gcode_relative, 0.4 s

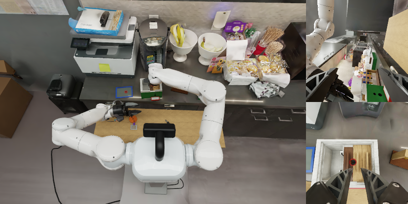R 523 31 145, 42 4 -91, 11 -99 1, 13. L 342 134 122, 9 -99 10, -8 -10 -99, 73. Camera -162 16 1101, 49 2 -87, 3 -100 -1

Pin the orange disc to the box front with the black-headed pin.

T1 G91 G1 X-1.3 Y-0.5 Z-1.0 A0.0 B0.0 C0.0 S12.9
T2 G91 G1 X0.0 Y0.0 Z0.0 A0.0 B0.0 C0.0 S73.9
